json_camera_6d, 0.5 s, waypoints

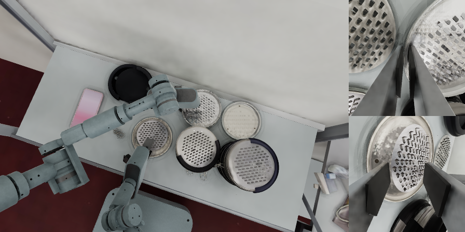R -93 111 869, 22 -50 84, 23 -81 -55, 44. L 30 -31 909, 23 18 96, 97 1 -23, 7. Camera 914, 0 -19 -98
{"right": {"position": [-0.093, 0.111, 0.869], "rotation": [-0.949, -0.310, 0.061, 0.228, -0.806, -0.545], "gripper": 0.044}, "left": {"position": [0.030, -0.031, 0.909], "rotation": [0.054, -0.984, 0.172, 0.972, 0.013, -0.234], "gripper": 0.007}}

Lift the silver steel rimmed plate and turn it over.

{"right": {"position": [-0.099, 0.121, 0.845], "rotation": [-0.949, -0.313, 0.046, 0.255, -0.842, -0.476], "gripper": 0.044}, "left": {"position": [0.029, -0.035, 0.895], "rotation": [0.057, -0.984, 0.172, 0.972, 0.015, -0.235], "gripper": 0.000}}
